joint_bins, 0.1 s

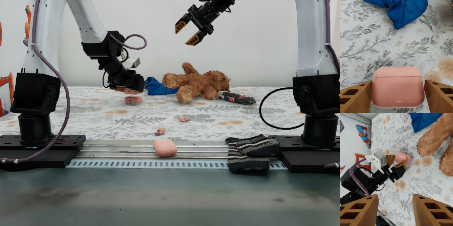R joints 27 102 90 -34 -27 44, 397 -21 239, 35 69 -64, 4 -69 -72, 39. L joints -16 109 54 13 6 5, 455 165 49, 68 -29 -67, -38 -92 2, 60. Camera -617 -5 263, 96 3 -27, 3 -100 0

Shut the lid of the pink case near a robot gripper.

128 128 128 128 128 128 107 128 129 128 129 128 128 138
